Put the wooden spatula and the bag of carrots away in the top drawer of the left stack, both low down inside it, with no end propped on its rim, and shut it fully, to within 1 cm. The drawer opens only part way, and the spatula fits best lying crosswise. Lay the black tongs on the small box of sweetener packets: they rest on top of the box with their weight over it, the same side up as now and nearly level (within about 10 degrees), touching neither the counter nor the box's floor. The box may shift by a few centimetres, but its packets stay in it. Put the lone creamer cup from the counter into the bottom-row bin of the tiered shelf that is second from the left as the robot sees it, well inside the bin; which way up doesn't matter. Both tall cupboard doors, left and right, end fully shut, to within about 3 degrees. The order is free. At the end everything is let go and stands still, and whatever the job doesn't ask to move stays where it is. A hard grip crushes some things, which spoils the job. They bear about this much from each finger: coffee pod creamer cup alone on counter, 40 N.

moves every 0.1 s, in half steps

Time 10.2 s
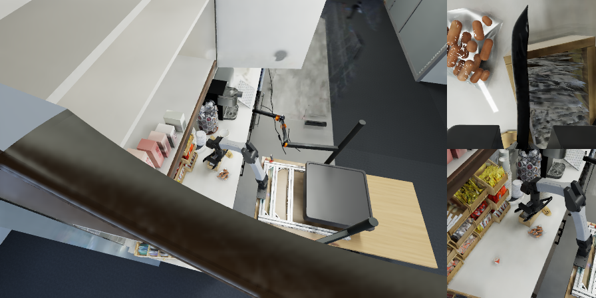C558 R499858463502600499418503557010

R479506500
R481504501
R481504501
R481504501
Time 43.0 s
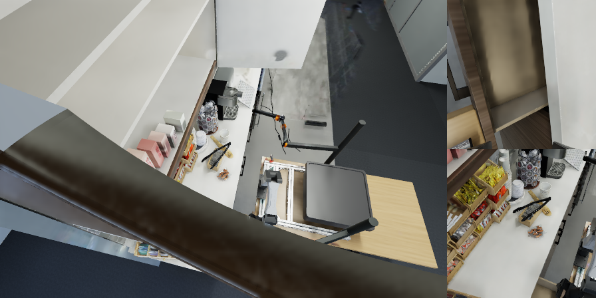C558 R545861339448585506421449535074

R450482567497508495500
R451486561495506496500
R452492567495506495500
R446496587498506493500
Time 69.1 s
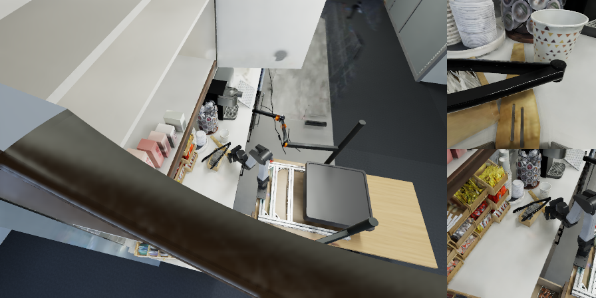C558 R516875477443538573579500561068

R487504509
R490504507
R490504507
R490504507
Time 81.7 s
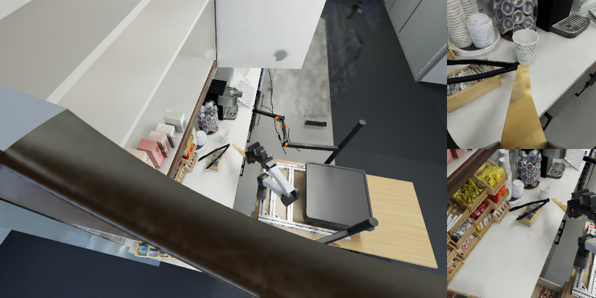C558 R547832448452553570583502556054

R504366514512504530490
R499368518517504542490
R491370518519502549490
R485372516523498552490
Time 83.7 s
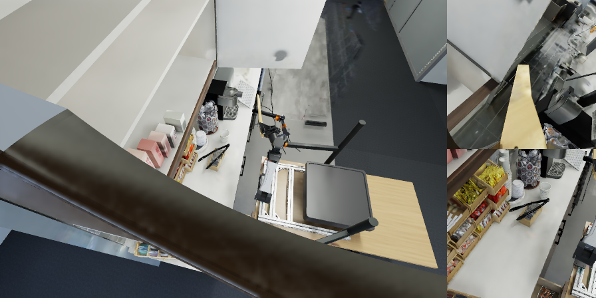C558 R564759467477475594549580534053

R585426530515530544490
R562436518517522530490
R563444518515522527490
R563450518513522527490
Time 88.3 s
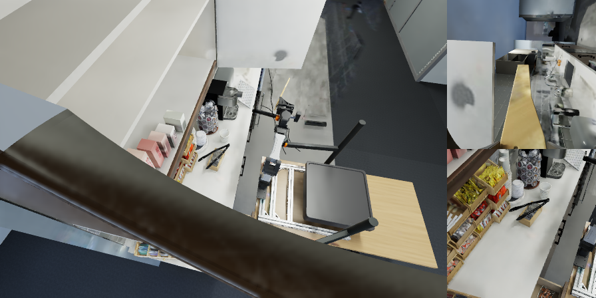C558 R599753515523483596507598516053

R508488559521500498490
R507482562523500498490
R509472565526500497490
R505464555526500495490
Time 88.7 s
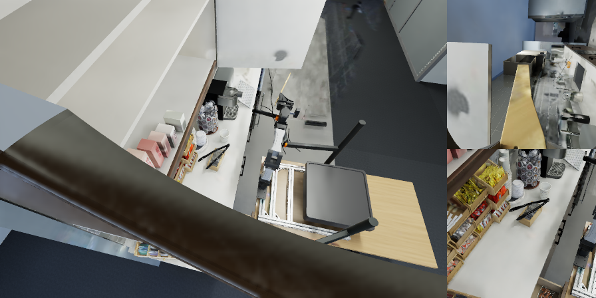C558 R602753527523475594508597524053

R505464562526498495490
R508466567526498497490
R506466560523498498490
R505472564521500498490
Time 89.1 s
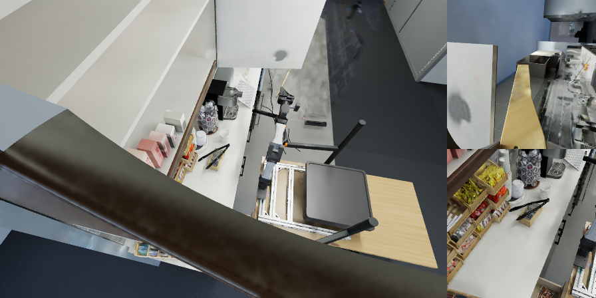C558 R604750539522464591510593534053

R506476568521500498490
R504474559520500497490
R506482558517498499490
R507488556515498500490
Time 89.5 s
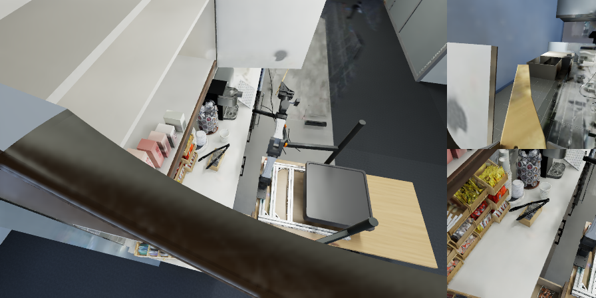C558 R606746549522455587512589543053

R507470541517498499490
R506460524515498498490
R501456504513498499490
R499450489513498499490
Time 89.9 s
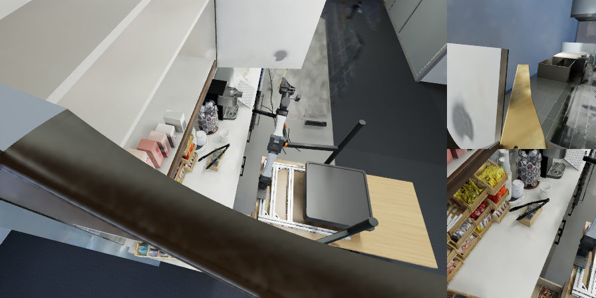C558 R607739552520447582514585551053

R498462485508498500490
R499470483506498500490
R497472474506500500490
R497474466506500500490
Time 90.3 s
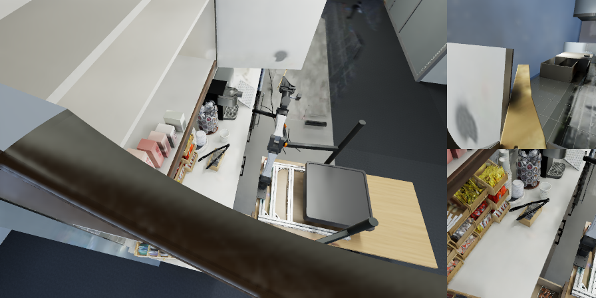C558 R607737552520446582514584552053

R498474456511500499490
R501476446513500499490
R504470437520500497490
R505464431526502495490
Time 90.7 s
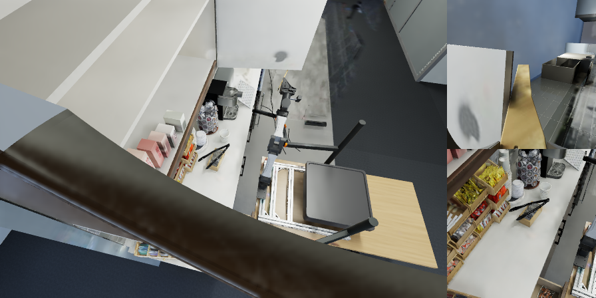C558 R608738549521444580514583554053

R504456420534502491490
R500446411541500489490
R490444389543500489490
R480440367545498488490
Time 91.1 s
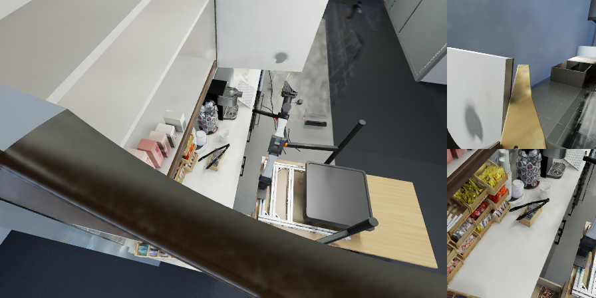C558 R611740543521437575517578561053

R474436374541498489490
R463428367536496490490
R455424358532496490490
R459426374527496491490
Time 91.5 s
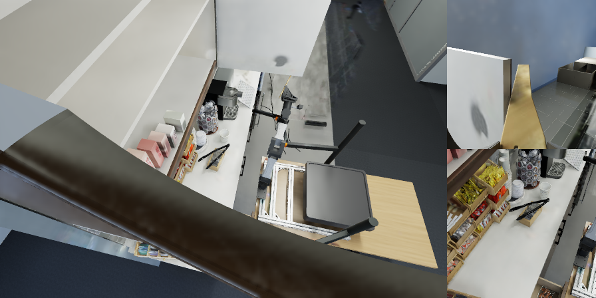C558 R609741533521434572517575564053

R455426373527496491490
R447428371528492489490
R438438362526490491490
R435442363523488492490
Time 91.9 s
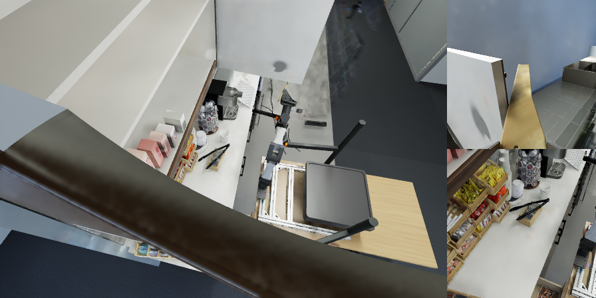C558 R605737520520432570516573566053

R430446366525484493490
R425450370525482493490
R423456376525480493490
R417462383525478493490
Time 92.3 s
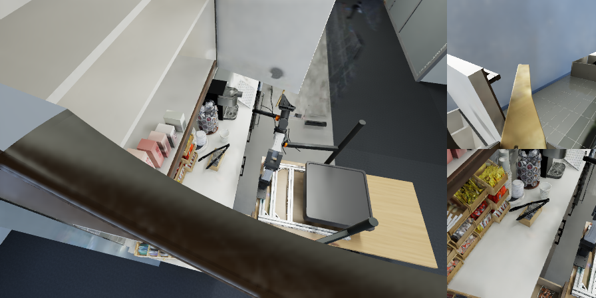C558 R597734506516428567514569571053

R411468389525474493490
R411474396523472494490
R411476402523468494490
R412480406520468495490
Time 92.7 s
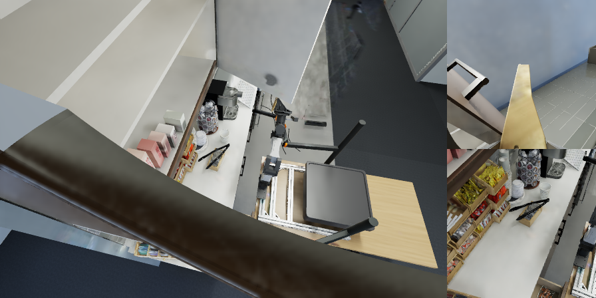C558 R586730493507422562506562578053

R413482411518466497490
R432490431511474497490
R433492437511472497490
R429496442509468498490
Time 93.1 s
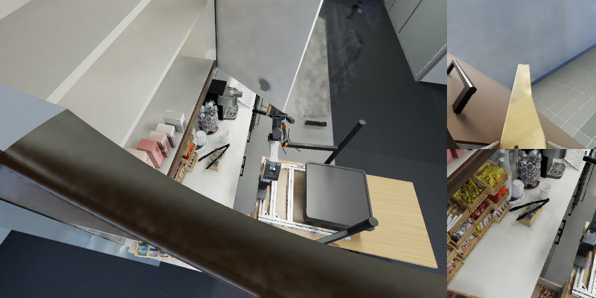C558 R575728483497418557496557582053

R429494442510466503490
R418490437510462503490
R411486431512458501490
R414484430515460500490
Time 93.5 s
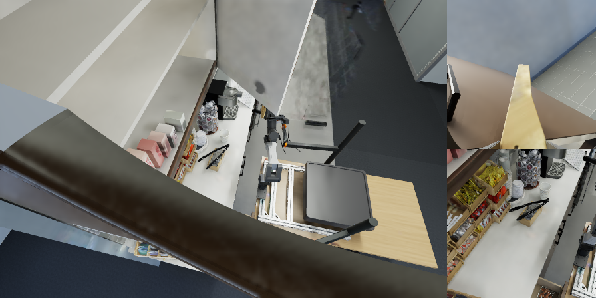C558 R564728478491416553480554582053

R411480431517464499490
R409478433518466497490
R500500500500500500490
R500500500500500500490
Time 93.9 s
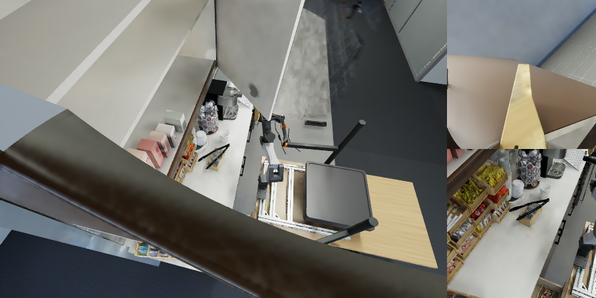C558 R556727473485414549471551581053

R541504516498516501490
R512504510
R496506505
R496506505
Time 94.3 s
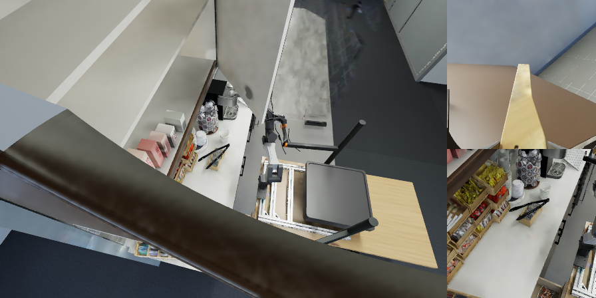C558 R560727474488414549476551583053

R496506505
R498506508
R498506508
R498506506
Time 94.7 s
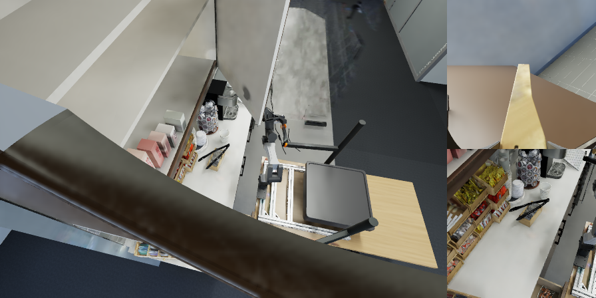C558 R560727474488414549475551583053

R498506506
R500506506
R500506506
R500506506
R479498488499490498490
R454490470503480497490
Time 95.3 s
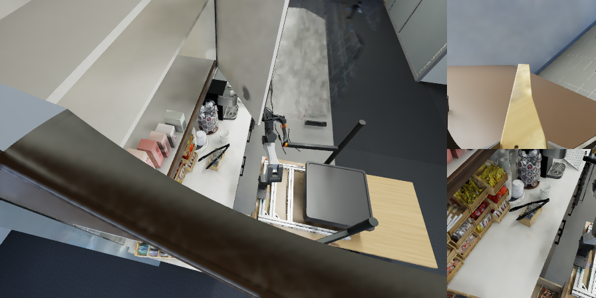C558 R558727474487414549473551582053

R458490471503480497490
R456486465507480498490
R455484460508482500490
R448484456511484499490
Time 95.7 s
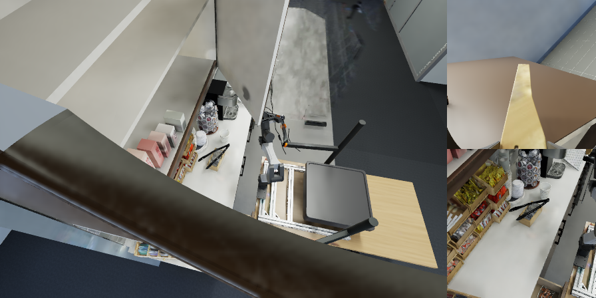C558 R550727472480414548463551577053

R454482458513490498490
R465482463518502495490
R469482464520508495490
R464482465523512494490
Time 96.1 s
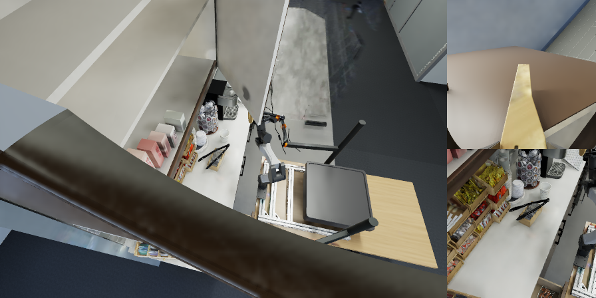C558 R542727468476413543461549578053

R461482468523514492490
R454482470525518493490
R443482467528518489490
R431484466530520488490
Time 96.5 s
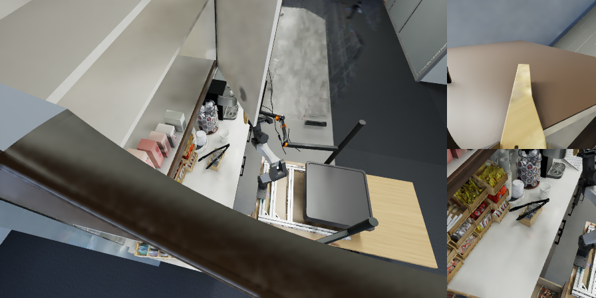C558 R534726465476411538465544583053

R424486466532524488490
R421488469534530491490
R420488473533532493490
R420488475533534495490
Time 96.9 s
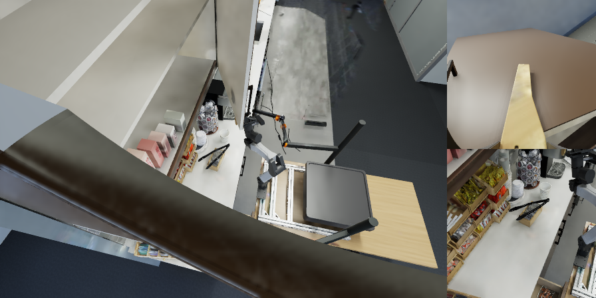C558 R519726462475408529474535590053

R419488477530536496490
R449488483523530498490
R449488488522530496490
R446486491520532495490
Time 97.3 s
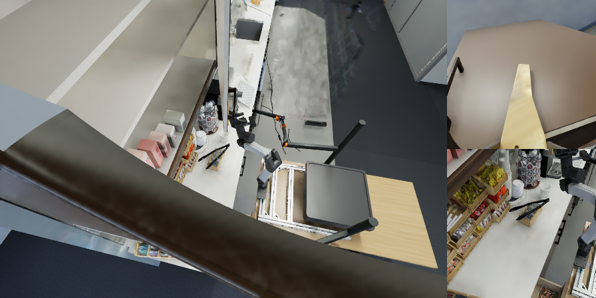C558 R507727461473407524486528595053

R462482489517524499490
R451488490515524498490
R447490495516528496490
R435486494517530499490
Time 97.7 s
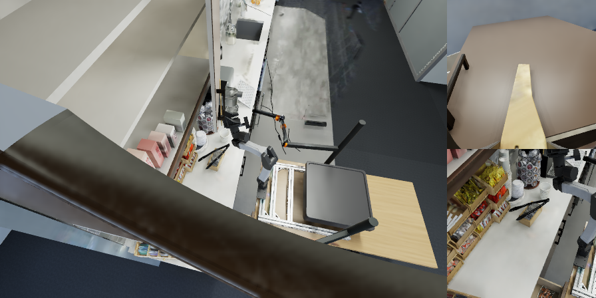C558 R496726460473406521495523597053

R429490494518530497490
R432492499517532499490
R430496503516530496490
R432500504514528496490
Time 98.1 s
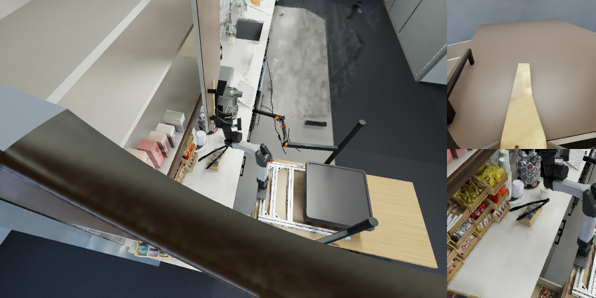C558 R486724460477404518507516598053

R438502505512524495490
R457502504508518494490
R467500505507516496490
R476494504509514498490
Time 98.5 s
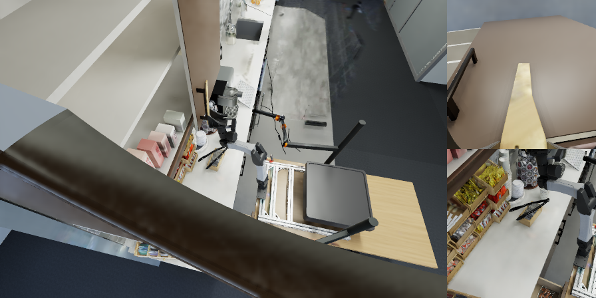C558 R478726461476405517515514598053

R477492500510512501490
R477496500508512500490
R477498500506510500490
R482496499508510500490
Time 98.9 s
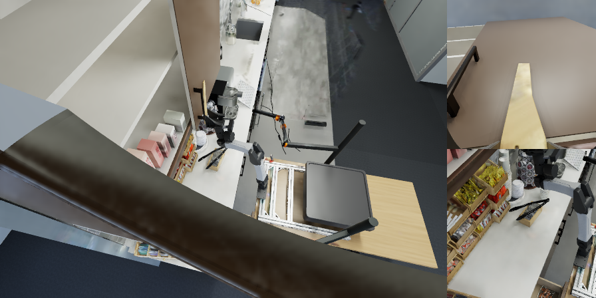C558 R474726461477404516519512598053

R488494499508508500490
R487496501506508500490
R484498499506506500490
R484500499504506499490
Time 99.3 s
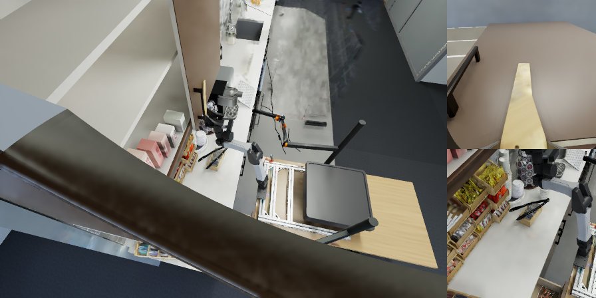C558 R474724461479403515522510597053

R484504499
R485506500
R485506500
R484506499
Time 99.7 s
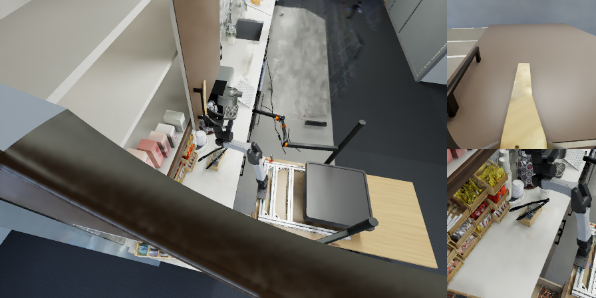C558 R474724461480403514523510597053

R485506500
R487506501
R489504501
R489504501
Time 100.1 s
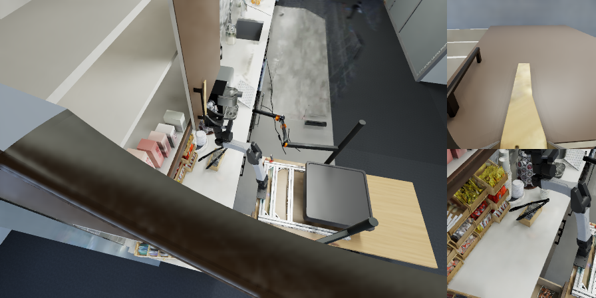C558 R474724461481403514523509597053

R509504496
R531504492500500494490
R558510479503498488490
R582508467506496485490
R604496455512494487490
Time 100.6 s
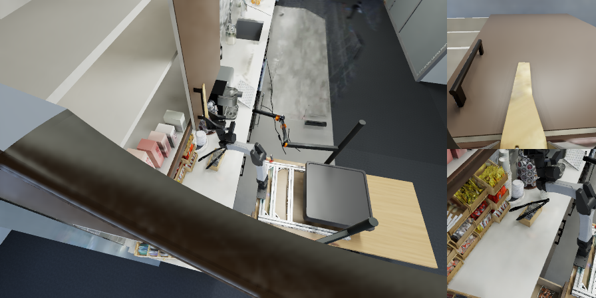C558 R477730459470406515523508597053

R594484460512494495490
R591480443517492499490
R583490428519490499490
R579504419519490493490
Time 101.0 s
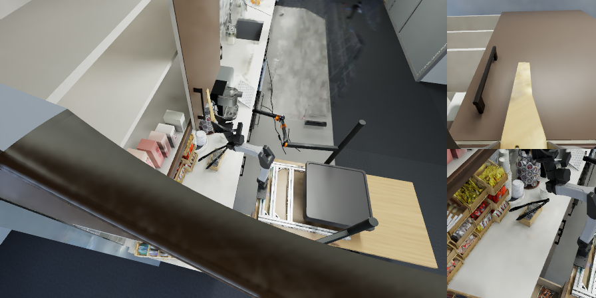C558 R486731452462408508520500598053

R572494435517492499490
R563490426518492501490
R553494417522492502490
R543508406523492498490
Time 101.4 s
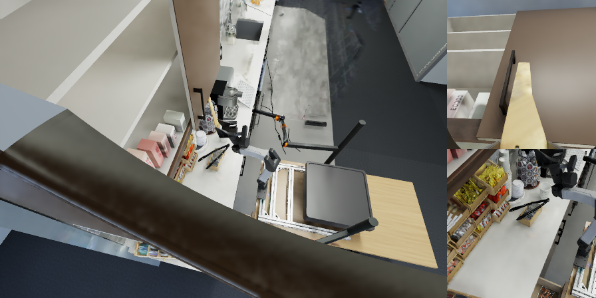C558 R491732442458409499516492598053

R539502420520494502490
R543498416522494504490
R545498415525496507490
R544504404527494506490
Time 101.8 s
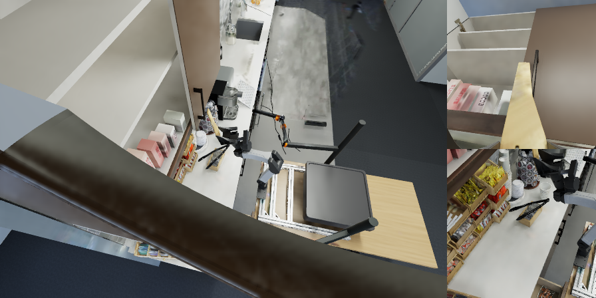C558 R492734429454412489510482598053

R543500423523496507490
R545498423524498509490
R546500419526498512490
R543508406528496510490
